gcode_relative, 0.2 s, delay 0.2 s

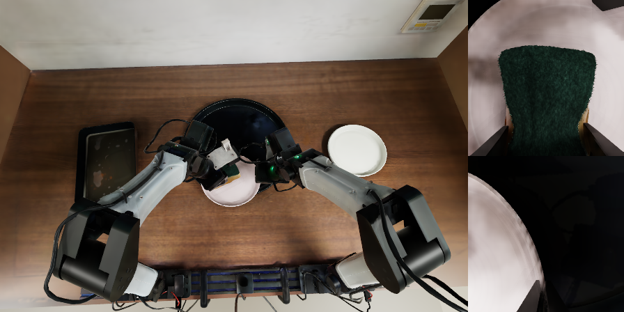R 298 -57 32, 16 39 -91, 3 -92 -39, 3. L 294 64 57, 7 -40 -91, -85 -51 16, 49. Camera 70 27 794, 36 -1 -93, -3 -100 0

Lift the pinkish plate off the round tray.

T1 G91 G1 X0.0 Y0.0 Z0.0 A0.0 B0.0 C0.0 S0.0
T2 G91 G1 X-1.0 Y-0.2 Z-4.7 A-0.1 B-0.1 C0.0 S43.0
